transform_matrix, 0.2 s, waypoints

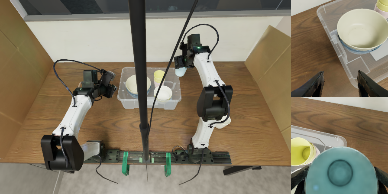R 481 -208 251, 58 14 -80, 21 -98 -2, 77. L 330 197 218, 68 -31 -66, -45 -89 -5, 45. Camera -190 -15 882, 56 3 -83, 2 -100 -2
right matrix: 0.789 0.207 0.578 0.481 0.157 -0.978 0.136 -0.208 0.594 -0.016 -0.804 0.251; gripper: 0.077
left matrix: 0.573 -0.452 0.683 0.330 -0.332 -0.890 -0.311 0.197 0.749 -0.049 -0.661 0.218; gripper: 0.045

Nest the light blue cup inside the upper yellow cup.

right matrix: 0.743 0.313 0.592 0.453 0.242 -0.950 0.199 -0.140 0.624 -0.005 -0.781 0.261; gripper: 0.036
left matrix: 0.440 -0.553 0.708 0.307 -0.280 -0.833 -0.476 0.220 0.853 0.011 -0.522 0.239
